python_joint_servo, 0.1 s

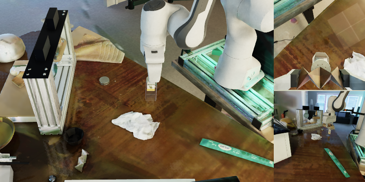R joints -7 -3 -9 -163 -2 160 -119, 348 -97 126, -1 0 -100, 50 87 -1, 64. Camera 883 637 855, -40 -63 -67, -84 54 0
arm.servo_j([-0.117, -0.045, -0.160, -2.845, -0.041, 2.793, -2.070])
arm.gripper.move(0.064)

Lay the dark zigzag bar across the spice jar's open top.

arm.servo_j([-0.114, -0.032, -0.159, -2.845, -0.030, 2.806, -2.078])
arm.gripper.move(0.062)
